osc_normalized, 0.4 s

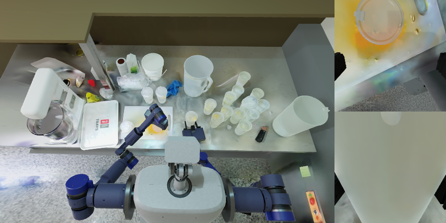R 505 -112 45, 98 17 -9, 17 -98 0, 67. L 442 122 125, 2 -2 -100, -48 -88 1, 81. Camera -3 37 1286, 43 2 -90, 2 -100 -1

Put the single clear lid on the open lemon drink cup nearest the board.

[0.000, 0.000, 0.000, 0.000, 0.000, 0.000, -0.57, -0.050, 0.069, -0.121, 0.016, 0.015, 0.073, -1.00]
